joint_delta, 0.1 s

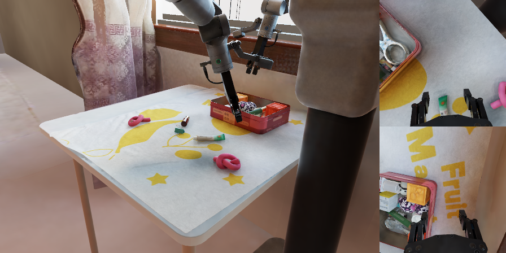R joints 73 60 -86 -78 107 68 -9, 468 -310 142, 10 26 -96, 20 -95 -23, 56. L joints -92 23 121 -104 -33 24 -47, 270 14 90, -23 -21 -95, -77 64 4, 61. Camera -225 623 384, 70 -60 -40, -65 -76 0

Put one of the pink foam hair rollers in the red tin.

R500500500500500500500501 L492541515471539462481501
